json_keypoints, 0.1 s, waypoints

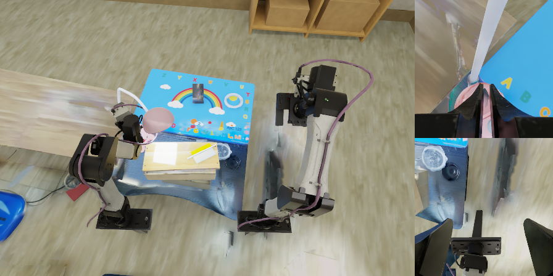R 276 -322 412, 49 -1 -87, -1 -100 0, 87. L 421 316 163, 84 46 -29, 51 -85 12, 7. Camera -145 -34 1086, 47 -1 -89, 2 -100 2
{"right": {"points": [216.8, -321.4, 517.0, 276.3, -268.7, 412.4, 274.8, -375.7, 412.4]}, "left": {"points": [321.1, 260.2, 198.0, 428.4, 304.4, 164.6, 414.4, 327.5, 161.3]}}

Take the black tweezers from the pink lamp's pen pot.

{"left": {"points": [314.3, 267.5, 208.2, 423.4, 308.2, 177.5, 414.3, 325.9, 175.3]}}
